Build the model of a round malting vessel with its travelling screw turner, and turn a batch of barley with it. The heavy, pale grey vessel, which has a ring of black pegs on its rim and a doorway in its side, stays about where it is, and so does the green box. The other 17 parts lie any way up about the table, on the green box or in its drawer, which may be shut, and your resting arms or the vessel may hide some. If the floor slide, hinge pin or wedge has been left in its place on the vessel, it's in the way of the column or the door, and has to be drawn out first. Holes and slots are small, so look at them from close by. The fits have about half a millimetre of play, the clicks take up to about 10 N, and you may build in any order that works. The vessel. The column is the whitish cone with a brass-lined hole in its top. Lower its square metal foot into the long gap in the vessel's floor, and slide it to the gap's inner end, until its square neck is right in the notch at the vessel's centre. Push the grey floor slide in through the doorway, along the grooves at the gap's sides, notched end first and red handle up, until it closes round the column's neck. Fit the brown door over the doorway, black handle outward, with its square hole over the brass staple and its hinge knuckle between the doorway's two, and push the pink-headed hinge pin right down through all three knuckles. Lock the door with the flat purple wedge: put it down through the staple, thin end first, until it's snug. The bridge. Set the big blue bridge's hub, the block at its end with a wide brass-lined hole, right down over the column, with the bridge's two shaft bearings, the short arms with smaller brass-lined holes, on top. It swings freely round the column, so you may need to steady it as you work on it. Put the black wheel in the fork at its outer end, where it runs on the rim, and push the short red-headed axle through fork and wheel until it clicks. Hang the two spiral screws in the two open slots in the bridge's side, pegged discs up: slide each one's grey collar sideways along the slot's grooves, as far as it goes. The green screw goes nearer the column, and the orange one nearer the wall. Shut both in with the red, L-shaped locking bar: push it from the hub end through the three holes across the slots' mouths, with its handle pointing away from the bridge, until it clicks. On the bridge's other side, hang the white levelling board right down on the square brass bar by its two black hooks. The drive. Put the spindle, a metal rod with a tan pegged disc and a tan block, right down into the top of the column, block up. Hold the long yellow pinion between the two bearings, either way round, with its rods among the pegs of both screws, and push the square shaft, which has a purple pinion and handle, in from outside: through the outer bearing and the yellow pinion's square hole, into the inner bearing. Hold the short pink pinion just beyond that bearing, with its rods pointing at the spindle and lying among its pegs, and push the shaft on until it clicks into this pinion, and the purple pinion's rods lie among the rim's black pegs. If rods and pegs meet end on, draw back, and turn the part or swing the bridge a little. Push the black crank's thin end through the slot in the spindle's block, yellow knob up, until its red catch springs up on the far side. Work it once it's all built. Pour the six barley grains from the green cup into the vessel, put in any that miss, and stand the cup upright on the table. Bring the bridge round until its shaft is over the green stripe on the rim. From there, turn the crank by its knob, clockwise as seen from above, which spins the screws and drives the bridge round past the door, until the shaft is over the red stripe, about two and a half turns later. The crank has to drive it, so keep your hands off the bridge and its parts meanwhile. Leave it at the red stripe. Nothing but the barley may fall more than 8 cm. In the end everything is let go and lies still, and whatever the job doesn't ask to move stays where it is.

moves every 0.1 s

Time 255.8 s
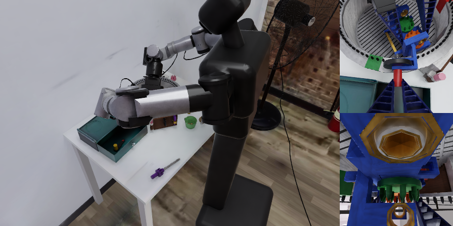C544 R473736506489573432599505489054e540661554 L454731493534571562587501451013e463642406

R501502501
R501501501
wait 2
R502491509
R503481518
R505473521502496503500
R509471518503491505500
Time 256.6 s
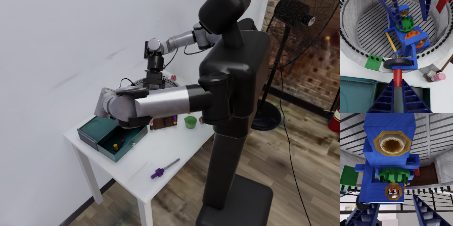C544 R476729513491574434600506494054e542657558 L454731493534571562587501451013e463642406

R513473516505487507500
R514476515507485508500
R516480513507483509500
R516485513507483509500
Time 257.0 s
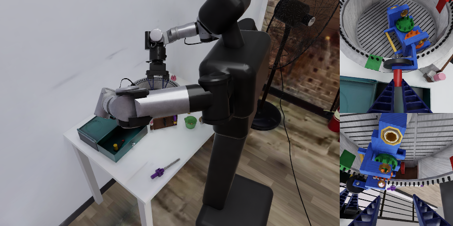C544 R483721519497580440597516517054e546650564 L454731493534571562587501451013e463642406

R517490513507484508493
R516493513507484508493
R517496513507483508494
R518498513508483508500
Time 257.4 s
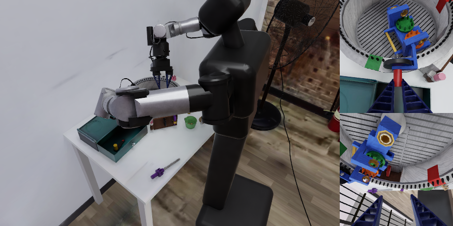C544 R490719525501586449588524542046e550645567 L454731493534571562587501451013e463642406

R518499513508484508500
R517500513507484508500e514498507
R517502514507484508500e514500507
R517502512507484508500
